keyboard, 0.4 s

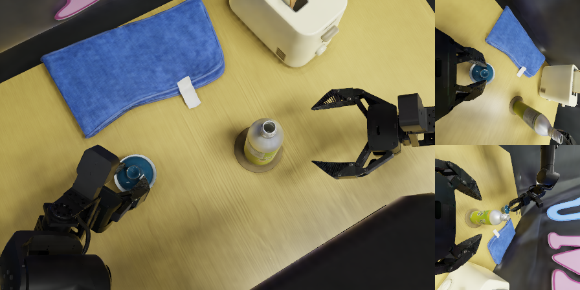R 154 848 200, -91 42 3, 3 0 100, 95. L -164 919 142, 30 82 49, 85 0 -53, 42. Camera 993, 0 98 21, 100 0 0

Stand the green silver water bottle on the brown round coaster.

L> a3 r10 s4 z18
